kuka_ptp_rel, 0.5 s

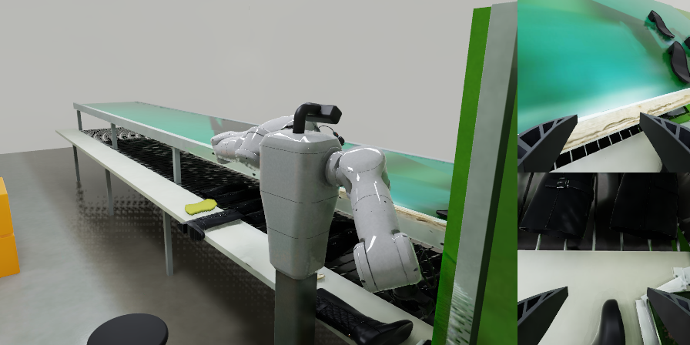R joints -155 -51 96 -140 56 32 -38, 195 -271 80, 50 -5 -86, -11 -99 -1, 89. L joints 39 -16 -54 -142 -145 38 52, 359 83 406, 53 -53 -66, -45 -84 32, 80. Camera -867 -767 785, 65 72 -25, 75 -67 0

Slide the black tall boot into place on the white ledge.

R: PTP_REL {A1 -1.29, A2 -0.82, A3 -2.16, A4 1.41, A5 -4.10, A6 -3.90, A7 0.99}
R: GRIP(83.2)
L: PTP_REL {A1 -3.92, A2 -6.19, A3 2.99, A4 -1.42, A5 -2.08, A6 -4.97, A7 13.08}
